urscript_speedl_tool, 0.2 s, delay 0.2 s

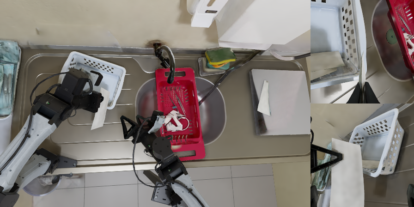R 58 801 100, -58 33 74, 63 76 16, 94. L -60 811 174, 52 81 25, 84 -44 -33, 3. Camera 979, 18 97 19, 98 -18 0

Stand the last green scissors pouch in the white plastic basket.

speedl(in_tool([0.058, 0.076, -0.054, -0.11, 0.02, -0.05]), a=5) # right
rq_move(8) # right
speedl(in_tool([0.017, -0.020, -0.005, 0.10, 0.06, -0.27]), a=5) # left
rq_move(255) # left
